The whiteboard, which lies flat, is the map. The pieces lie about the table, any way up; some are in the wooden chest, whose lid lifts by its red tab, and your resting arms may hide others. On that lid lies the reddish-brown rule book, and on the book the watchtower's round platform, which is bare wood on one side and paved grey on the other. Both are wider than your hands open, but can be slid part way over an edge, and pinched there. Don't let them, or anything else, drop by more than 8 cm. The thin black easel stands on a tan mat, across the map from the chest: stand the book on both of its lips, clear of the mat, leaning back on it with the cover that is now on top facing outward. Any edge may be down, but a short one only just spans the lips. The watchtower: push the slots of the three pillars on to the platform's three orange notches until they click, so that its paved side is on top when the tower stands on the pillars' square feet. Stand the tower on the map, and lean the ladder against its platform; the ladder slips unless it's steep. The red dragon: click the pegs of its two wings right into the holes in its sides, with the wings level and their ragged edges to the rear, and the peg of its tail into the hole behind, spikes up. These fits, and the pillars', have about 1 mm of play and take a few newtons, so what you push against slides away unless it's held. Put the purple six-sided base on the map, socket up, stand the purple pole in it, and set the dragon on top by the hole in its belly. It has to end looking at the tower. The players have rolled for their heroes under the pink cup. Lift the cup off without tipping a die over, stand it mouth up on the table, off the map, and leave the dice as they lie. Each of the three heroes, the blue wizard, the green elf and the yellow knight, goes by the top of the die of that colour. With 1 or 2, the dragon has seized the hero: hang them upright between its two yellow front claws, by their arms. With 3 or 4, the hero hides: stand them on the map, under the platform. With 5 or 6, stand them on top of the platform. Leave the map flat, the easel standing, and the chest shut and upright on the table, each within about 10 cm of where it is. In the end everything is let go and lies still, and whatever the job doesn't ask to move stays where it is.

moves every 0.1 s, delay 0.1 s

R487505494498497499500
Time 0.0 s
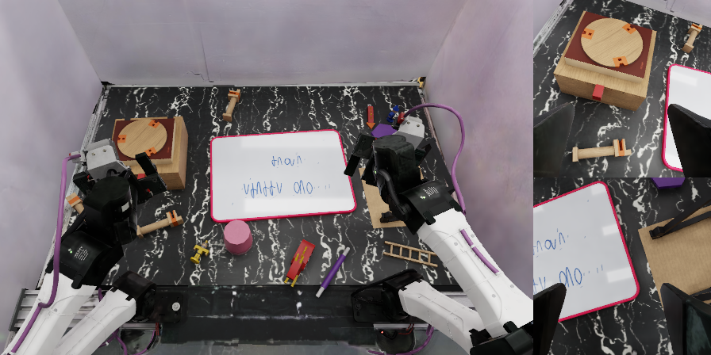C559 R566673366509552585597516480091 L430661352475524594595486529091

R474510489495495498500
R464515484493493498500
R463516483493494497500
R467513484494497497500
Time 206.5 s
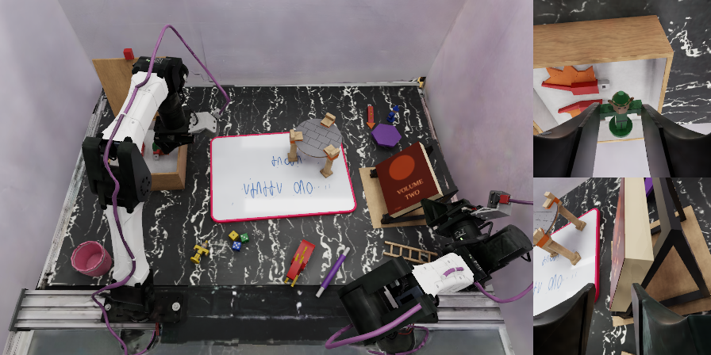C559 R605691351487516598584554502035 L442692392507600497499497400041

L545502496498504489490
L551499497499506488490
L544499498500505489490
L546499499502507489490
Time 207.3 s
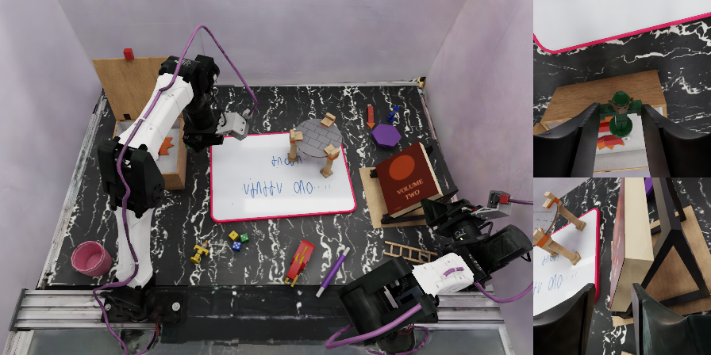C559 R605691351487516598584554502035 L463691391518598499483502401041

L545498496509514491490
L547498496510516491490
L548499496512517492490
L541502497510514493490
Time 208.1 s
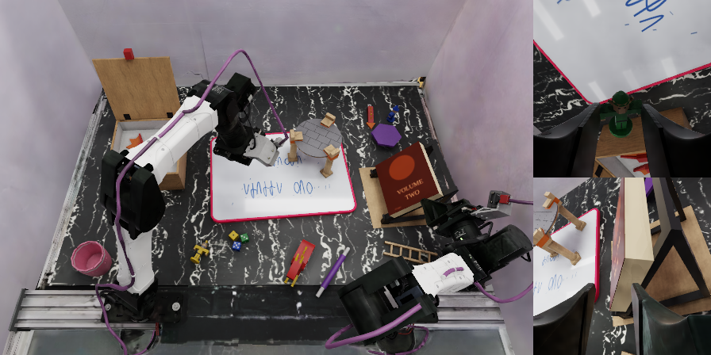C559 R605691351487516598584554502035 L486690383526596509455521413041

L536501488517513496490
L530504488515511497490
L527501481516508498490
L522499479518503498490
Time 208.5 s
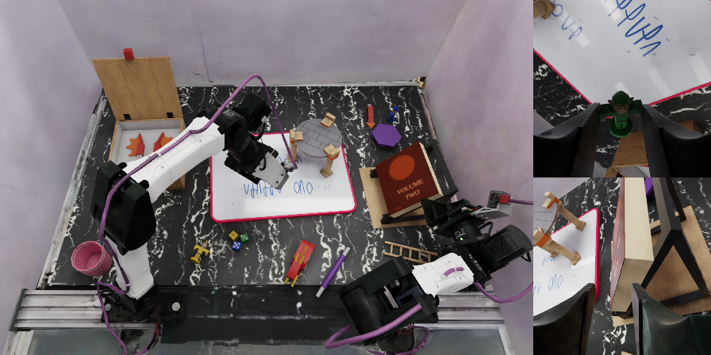C559 R605691351487516598584554502035 L494691376529594516444530423041

L515502477517500499490
L503499479514490498490
L492494487512480496490
L479494496508472495490
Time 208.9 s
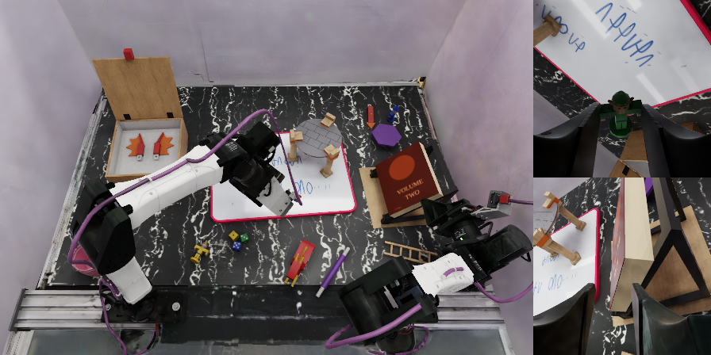C559 R605691351487516598584554502035 L497691365528592527439539431041

L473494501506468495490
L473494506505468494490
L472496509505468493490
L471498513506468492490
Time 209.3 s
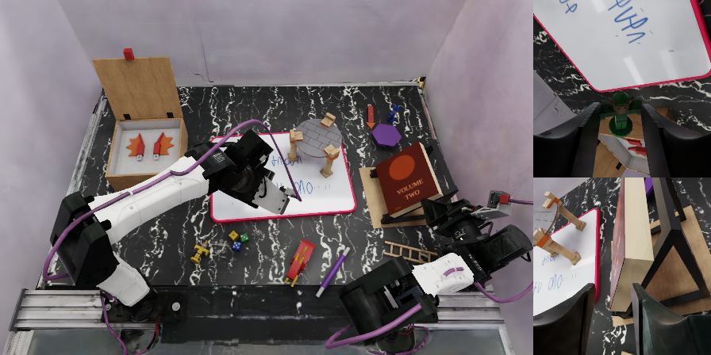C559 R605691351487516598584554502035 L489688363523589539459545421041

L470498518508468490490
L471498524511470488490
L474499527514472487490
L480500531518475485490
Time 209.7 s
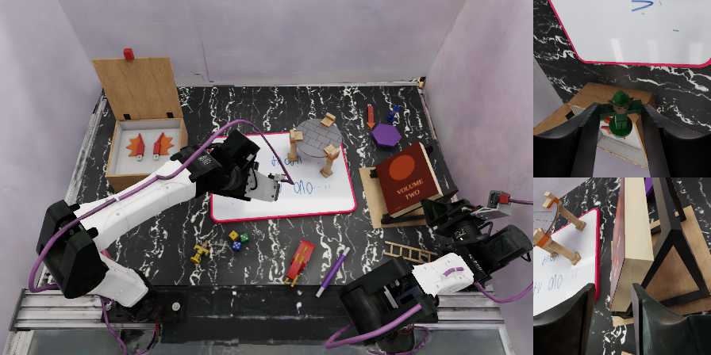C559 R605691351487516598584554502035 L478687366516585549482552416041

L485500535521478484490
L491500537524482483490
L496498539527484482490
L502496538529487481490
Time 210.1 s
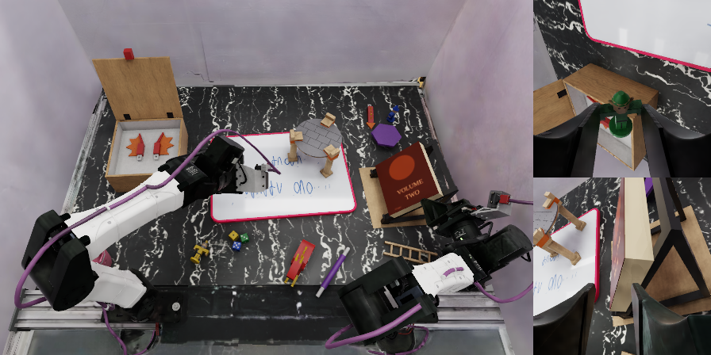C559 R605691351487516598584554502035 L471690372514574566503566425041

L506493536530488479490
L510489533530489476490
L513486531529490474490
L518483528528491471490
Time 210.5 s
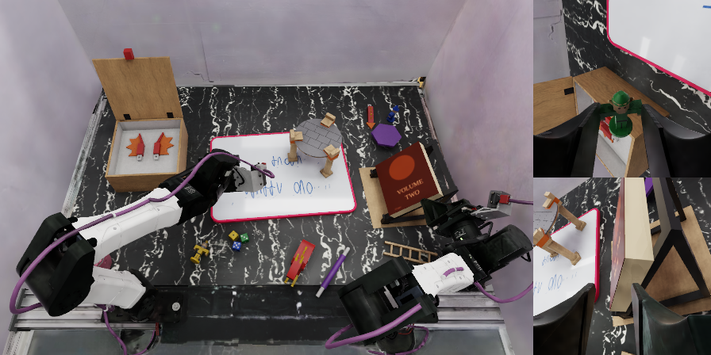C559 R605691351487516598584554502035 L471693377516559579514578439041

L522483526526492469490
L528486522522494467490
L531490518519495466490
L538492514515497464490
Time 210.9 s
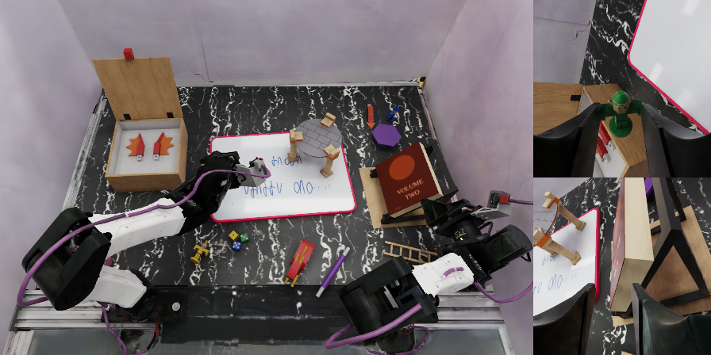C559 R605691351487516598584554502035 L474693382522539589534583456041

L542492512512499462490
L544494510509500461490
L544496509507501461490
L548500506504503461490
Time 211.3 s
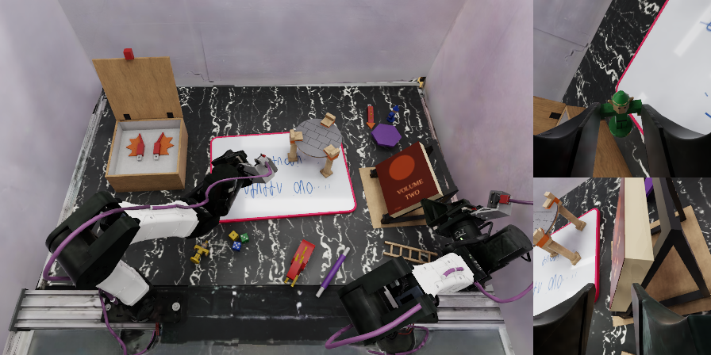C559 R605691351487516598584554502035 L484694385529525592555574462041

L551502505501504462490
L554501504500505461490
L558497505499506460490
L560496504499507460490
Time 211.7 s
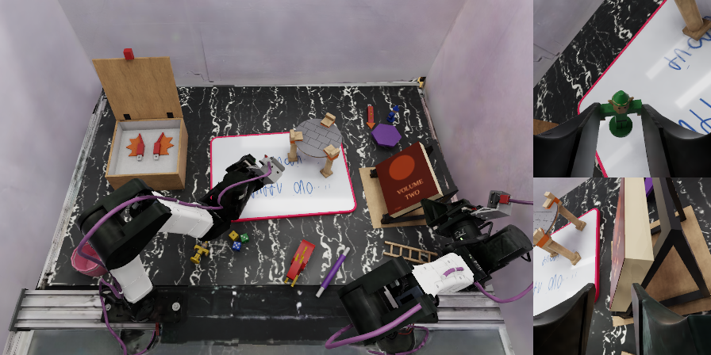C559 R605691351487516598584554502035 L495701385535519591572557460041

L560499502497507461490
L546495501498506469490
L543497499497506471490
L539496499497506472490
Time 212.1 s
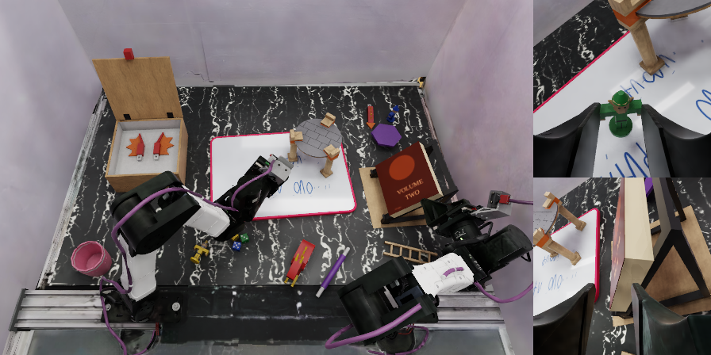C559 R605691351487516598584554502035 L508705385543514589582536455041

L541498499497506473490
L533500498498506478490
L530498497498506480490
L527495498499505481490
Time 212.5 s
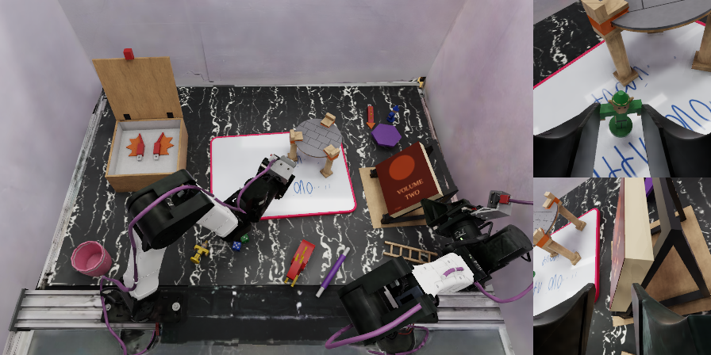C559 R605691351487516598584554502035 L516708385547512587585520451041

L528494499500505482490
L526496498500505484490
L524497497500505485490
L522496498500505486490
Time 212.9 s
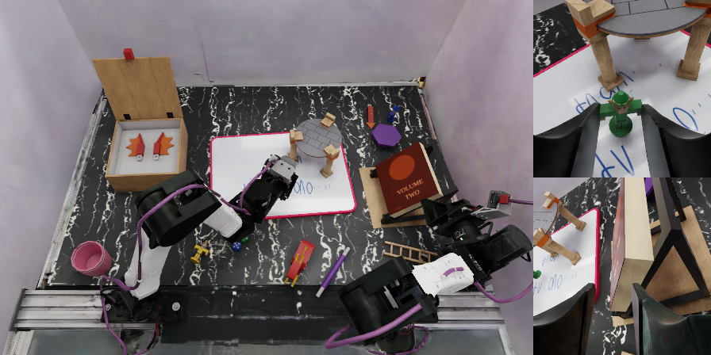C559 R605691351487516598584554502035 L519709385550510586585513450041

L522496498500504486490
L522496498500504486490
L520496497500504487490
L516495498501504489490
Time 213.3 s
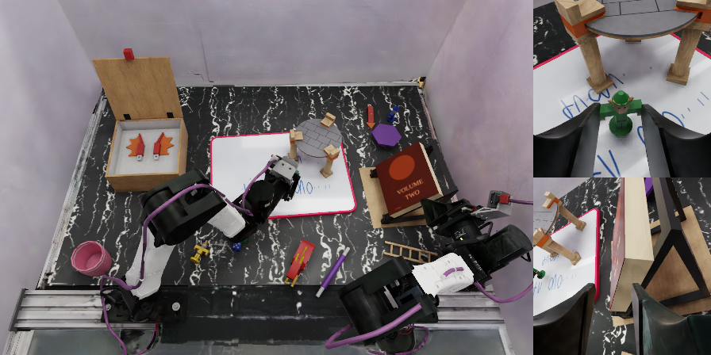C559 R605691351487516598584554502035 L522710385551508586585507448041

L513493499501503490490
L512492499502503491490
L512493499502503491490
L512493499502503492490
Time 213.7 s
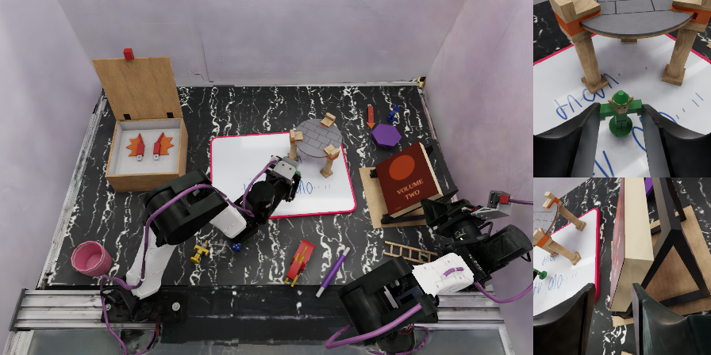C559 R605691351487516598584554502035 L523710384552508585585505448041

L510494499502503493490
L508494499502502494490
L504493499501501496490
L502495500
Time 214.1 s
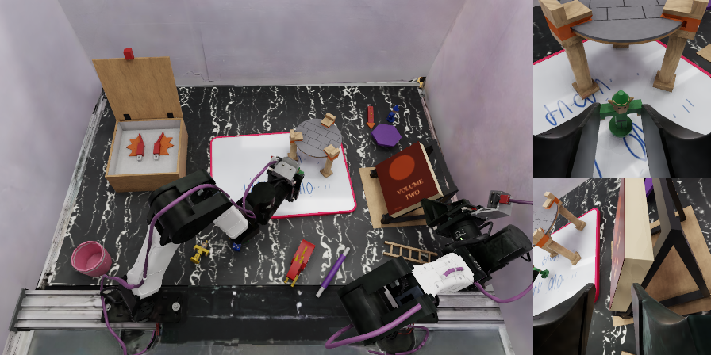C559 R605691351487516598584554502035 L526709384554503584584500446041

L500498500
hold
hold
L505501508501500500490
L511503515
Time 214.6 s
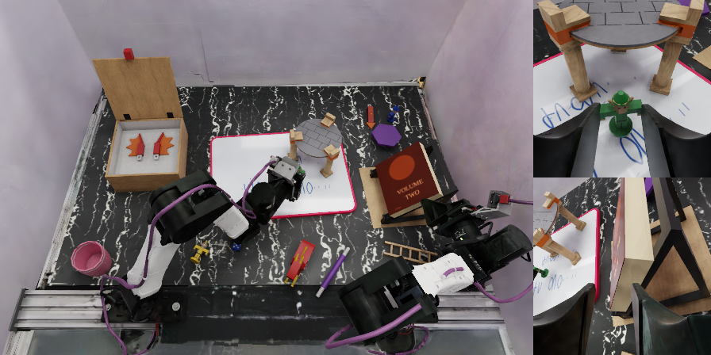C559 R605691351487516598584554502035 L526709384554503584584499446041

L515506521502500501490
L513513522
L507517517500499504490
L503517516499499504490
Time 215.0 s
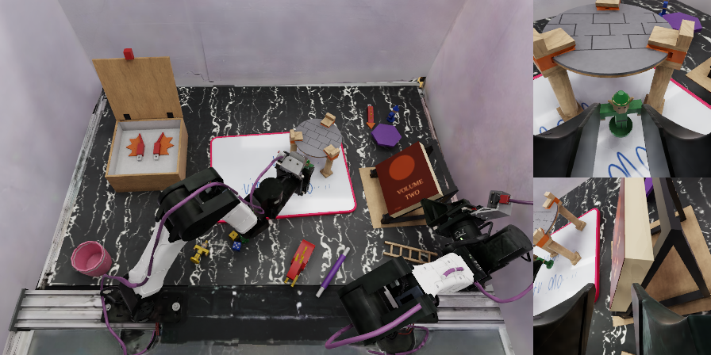C559 R605691351487516598584554502035 L533707388556498583583497444041

L499517516499498505490
L498516516499498505490
L497517516498498506490
L497517513498499506490
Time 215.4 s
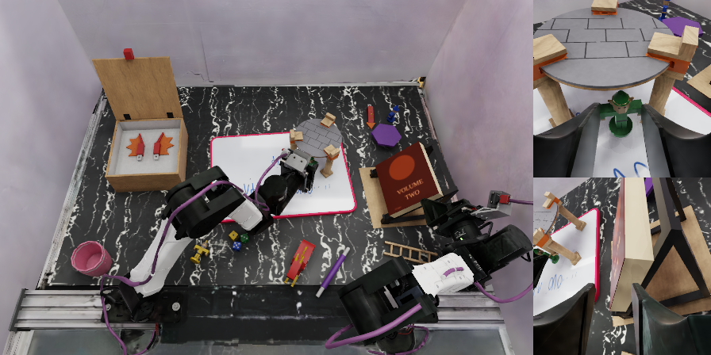C559 R605691351487516598584554502035 L536708392555496583583497444041

L496519512498499506490
L496520511498499506490
L495521510498499506490
L494520509498498506490
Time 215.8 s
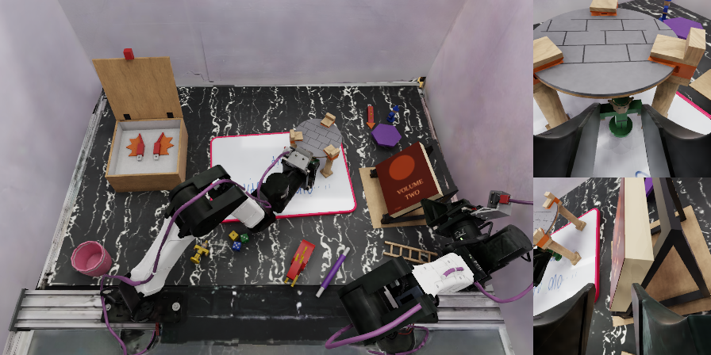C559 R605691351487516598584554502035 L537709394556496583583497444041

L493517508498498506490
L493514507498498506490
L492513507498498506490
L492513507498498506490
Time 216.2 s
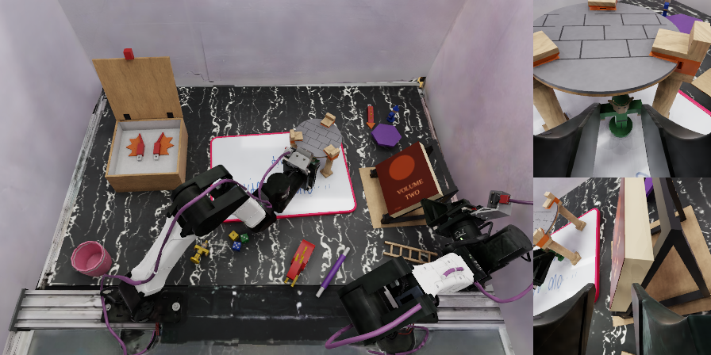C559 R605691351487516598584554502035 L537711394556497583583497444041

L492513507498498506490
L493512506499498505490
L495509504499499504490
L498506501
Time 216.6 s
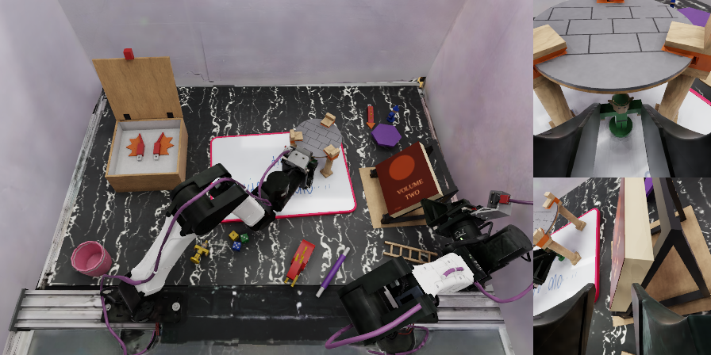C559 R605691351487516598584554502035 L536713396555499584584499445041

L499503499
hold
hold
L500499499500500500514
L500499499500500500514
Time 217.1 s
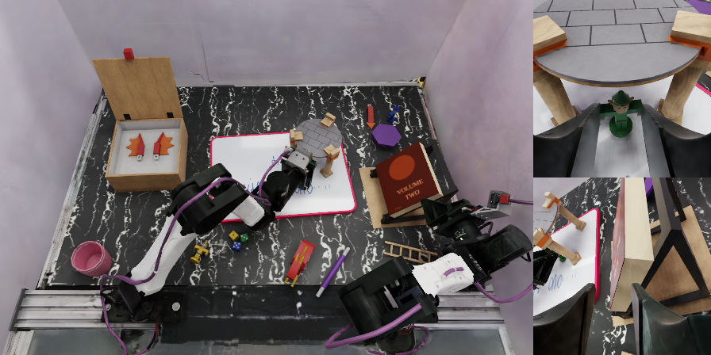C559 R605691351487516598584554502035 L535714396555501584584500445041

L500499499500500500514
hold
hold
hold
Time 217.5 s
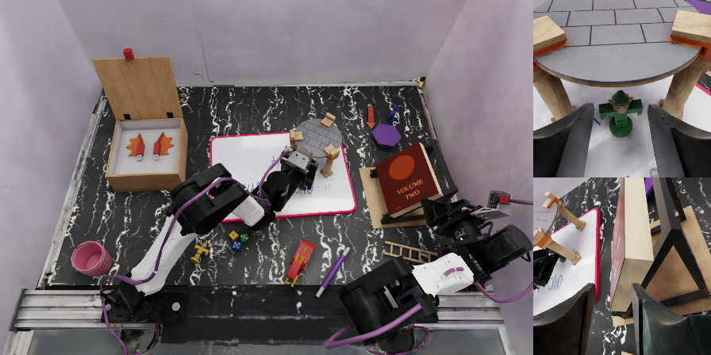C559 R605691351487516598584554502035 L535714396555501584584500445054

hold
L500499499500500499514
L500499499500500499514
L500499499500500499510
hold
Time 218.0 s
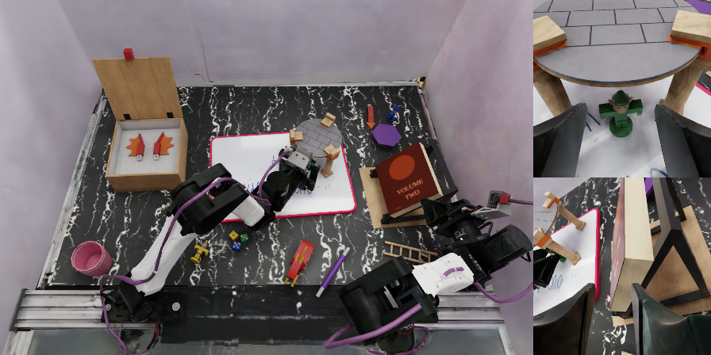C559 R605691351487516598584554502035 L535714396555501584584500445067

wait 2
R500485500 L495499492
R500470500 L491498485
R500455500 L486496480
R501460501 L491487485502500497500
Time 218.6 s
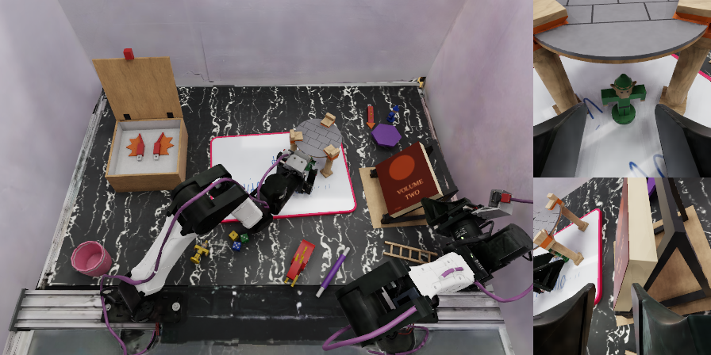C559 R605687351488516598584554502035 L533718394555505584584502445067

R499462500 L494475485504500495500
R497465499499500504500 L494470483505500494500
R498457499499500504500 L489474479504499495500
R499464499 L492477485504499495500
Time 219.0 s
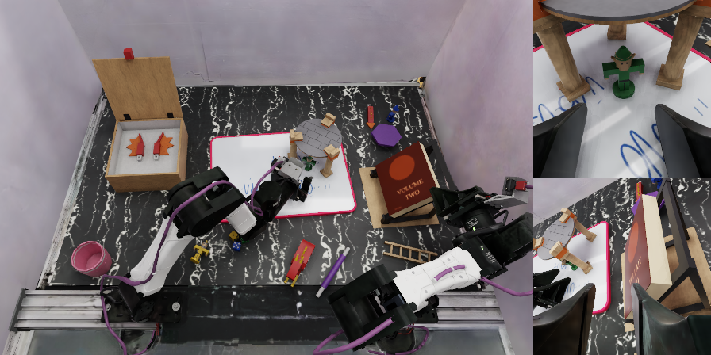C559 R605674351488515598586551503035 L529718388556506583583502444067

R497467507497498500500 L497479493504499495500
R496470516494496499500 L500481499504498495500
R497473517494496499500 L500483500503498496500
R500482527491495493500 L499485500503498496500
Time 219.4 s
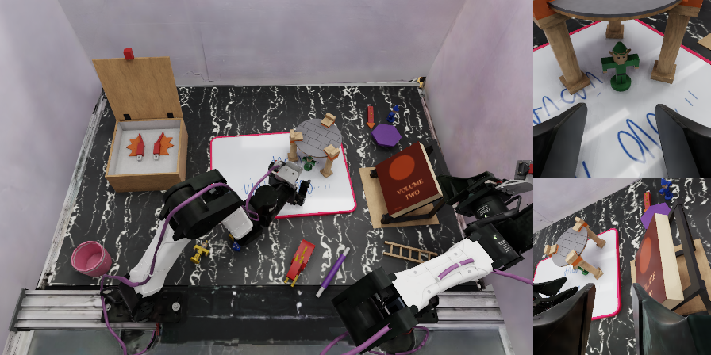C559 R604663353485516597586550505035 L528716385556504583583502444067

R502494533487496489500 L500485500502499496500
R502499529488496489500 L500486500502499497500
R505502532487497487500 L501489500502499497500
R507507533487498485500 L501494500
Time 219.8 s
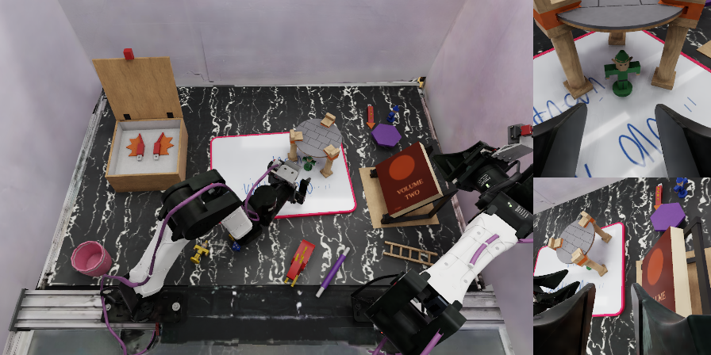C559 R602660363476527593588547509035 L528713385555502584584501445067

R504502529490497485500
R504503534490495483515 L500504500
R507507535488495483514 L499505500
R507506532490496484511 L499505500
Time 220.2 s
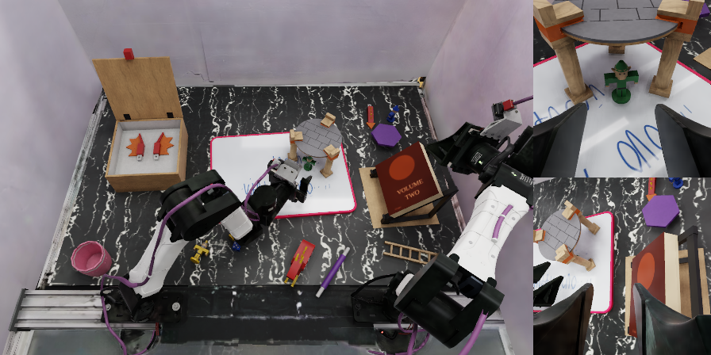C559 R602663373474540588591539509044 L528711385555499584584500445067

R504508535489494484514 L499505500
R505510534488494483513 L499505500
R504504531490494484510 L499505500
R504506535490493483514 L500505500
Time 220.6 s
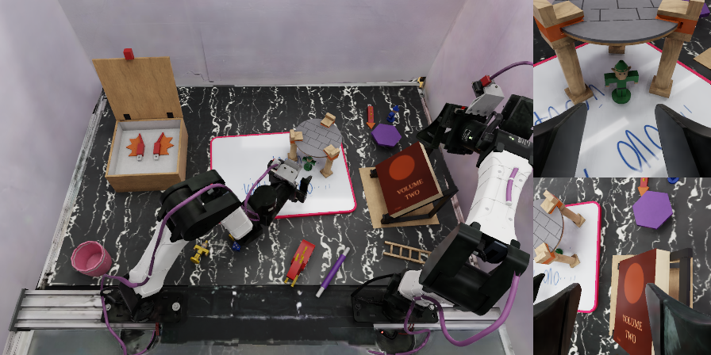C559 R601666384472554580595530513062 L528711385554499584584500446067

R504510533488493483514 L500505500
R503506529490494485510 L500504500
R503510532489493485514 L500504500
R503514531487492484513 L500504500
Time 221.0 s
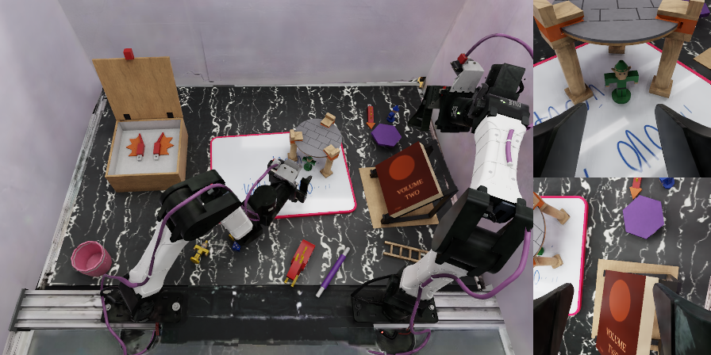C559 R601669396473566570596520518079 L528711385554499584584500446067

R503510528489493485510 L500504500
R501515530489492485500 L500504500
R501520527487492485500 L500504500
R502515526489492486500 L500504500
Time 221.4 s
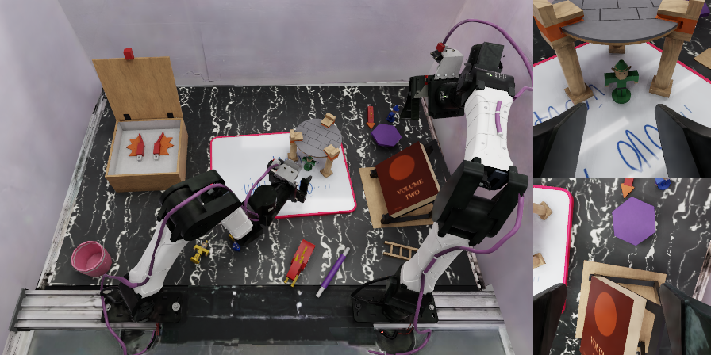C559 R601673406476575561596512523089 L528712385554499584584500446067

R501523525489492486500 L500503500
R501532518488493487500
R501528514490494488500
R502532510493495491500
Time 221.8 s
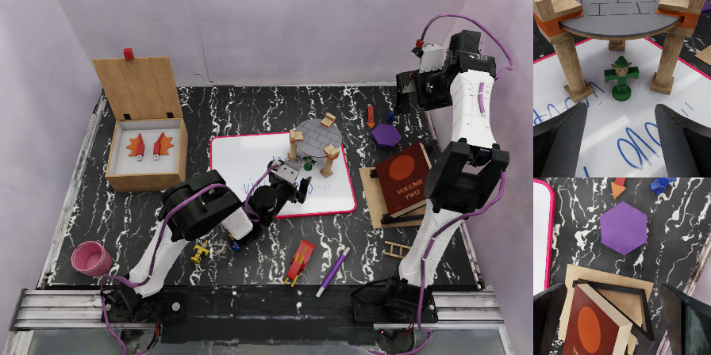C559 R601682416480584550595504530089 L528712385555500584584500445067

R502536505496497493500
R503539503499498495500
R503530504501499496500
R502525508505498496500
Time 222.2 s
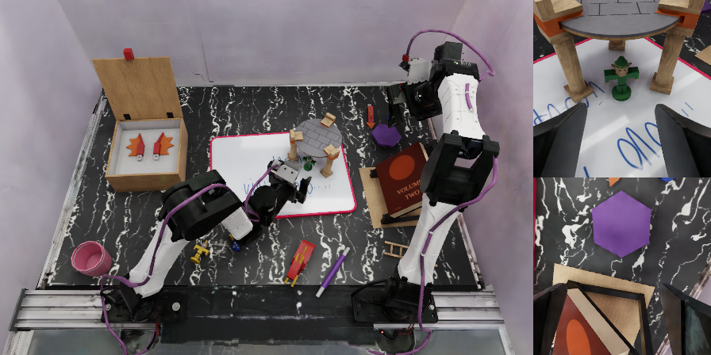C559 R601695415481589542595505531089 L528712385555500584584500445067

R502519512508498495500
R502523511507498495500
R501517510507498496500
R502502513508498495500
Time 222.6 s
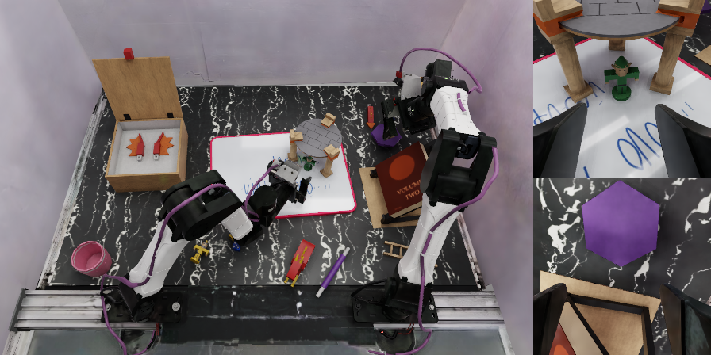C559 R601707414481589541595506531089 L528712385555500584584500445067

R500501514508498496500
R499501513506498496500
R498505511505498496500
R498506509503498497500
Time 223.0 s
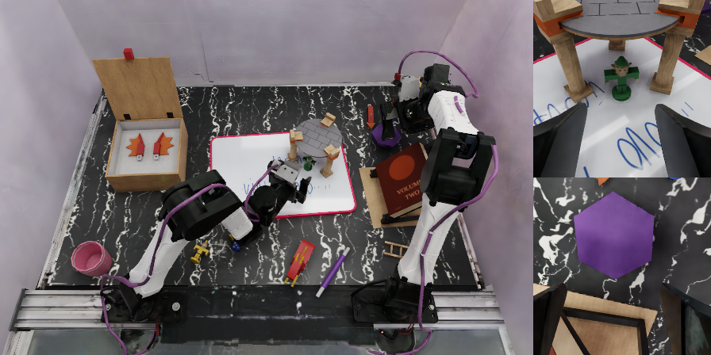C559 R601709417482587545595503532089 L528712385555500584584500445067

R498509507502499497500
R498511506501499497500
R498514506
R498517505
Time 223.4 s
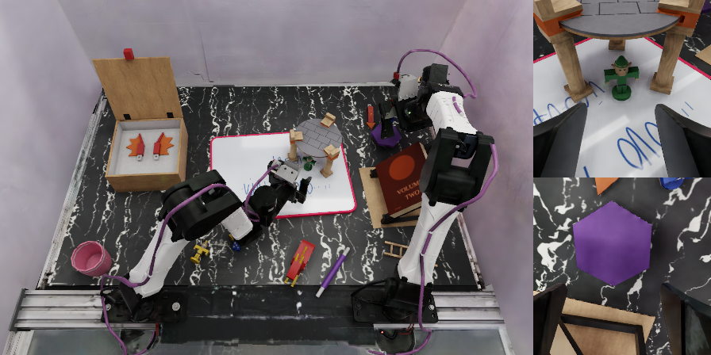C559 R601710418483586547595501532089 L528713385554500584584500445067

R498515504
R499512503
R499509502
R499507502
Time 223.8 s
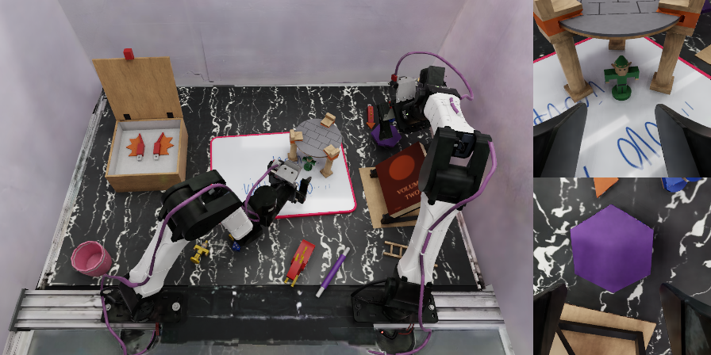C559 R601712419483587547595501533089 L528713385554500584584500445067

R499507502
R499507501
R498507501
R499505500
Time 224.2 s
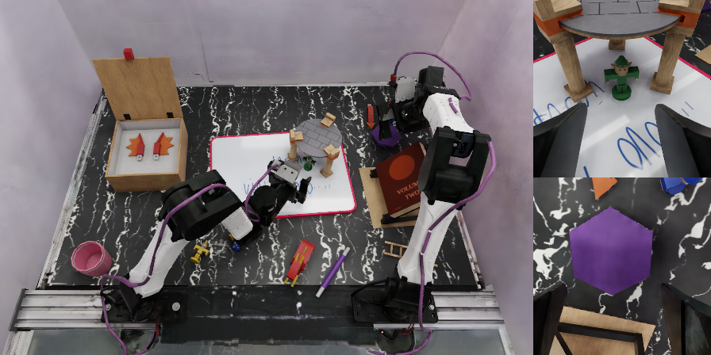C559 R600713419483587547594500533089 L528713385554500584584500446067

R500502500
hold
hold
hold
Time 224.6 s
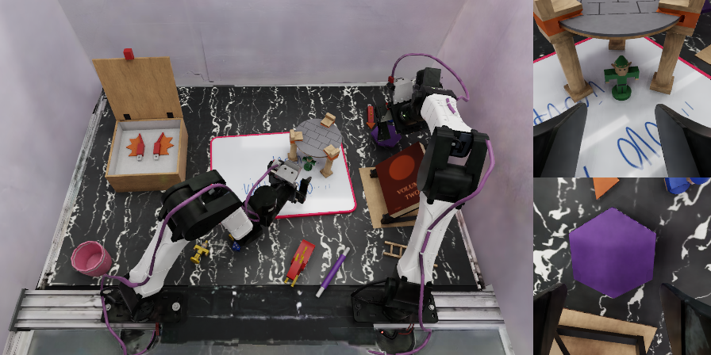C559 R600714419484587547594500533089 L528713385554500584584500446067

hold
R498506504
R496513508
R495517511
R495515509
R496511509
R498504510
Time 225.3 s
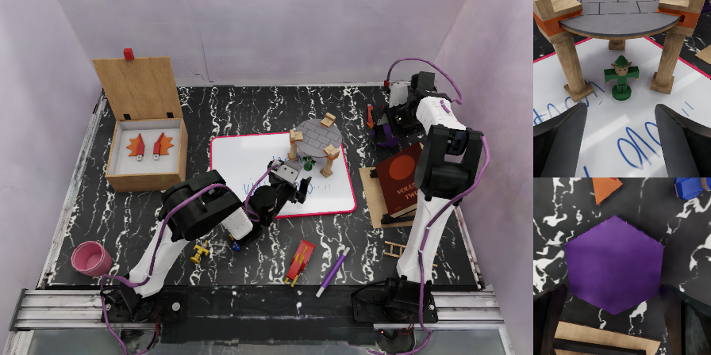C559 R599720421484588545594500534089 L528713385554500584584500446067

R498502511503501500500
R498502510
R497503510
R497503510
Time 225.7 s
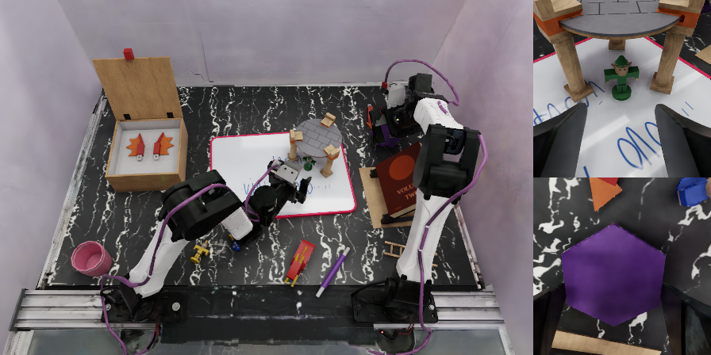C559 R599722422484588545594499534089 L528713385554500584584500446067

R498502509
R498501509
R498499509
R499495510502502501500
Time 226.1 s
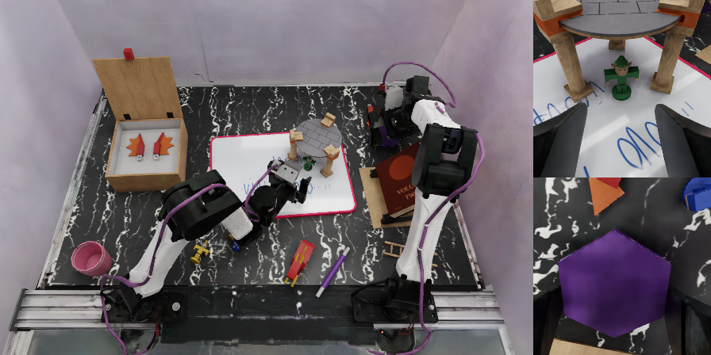C559 R598725422484588545594500535089 L528713385554500584584500446067

R499494509502502501500
R499493509502502501500
R499491509503502501500
R499490509503502501500
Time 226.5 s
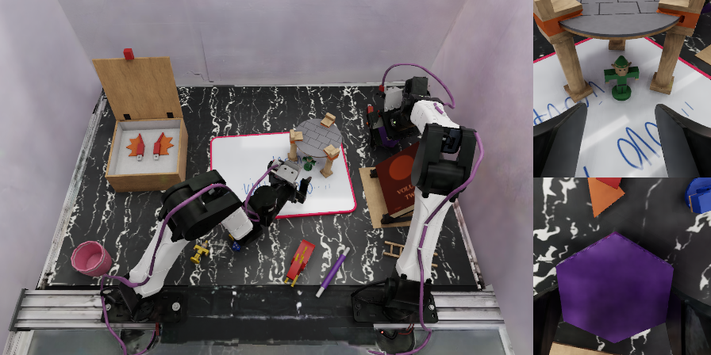C559 R598726422484588544594500534089 L528713385554500584584500446067

R499490509503502501500
R499491508503501500500
R499493506
R499497502
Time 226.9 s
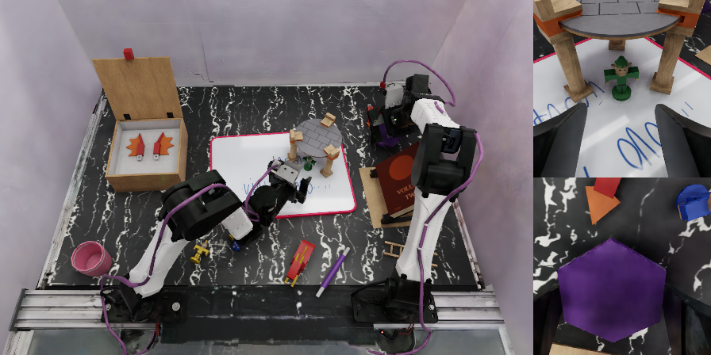C559 R598724424484587546594500533089 L528713385554500584584500446067

hold
hold
hold
R501499500500500500460
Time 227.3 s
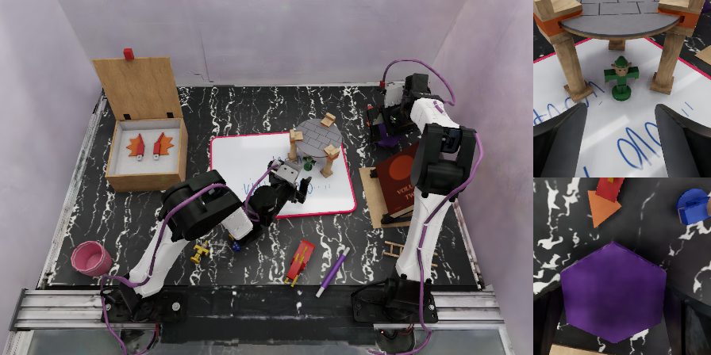C559 R598724425484587547594500533089 L528712385554500584584500446067

R501500500500500500460
R500500500500500500460
R501499500500500500460
R501500500500500500460
